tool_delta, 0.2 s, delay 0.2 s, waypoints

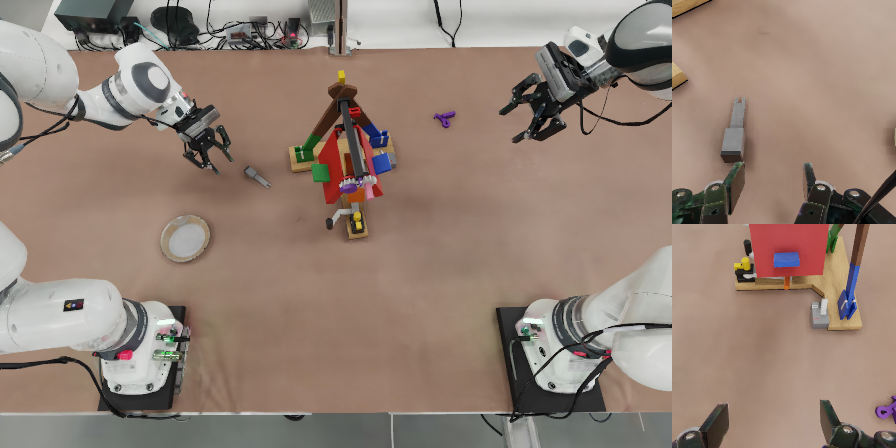R 399 656 490, -49 87 -6, -18 -3 98, 73. L -347 861 511, 43 80 -41, -59 -9 -80, 50. Camera 934, -1 94 35, 100 1 0

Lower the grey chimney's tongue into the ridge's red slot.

R500500500500500500499 L495464492506509505501
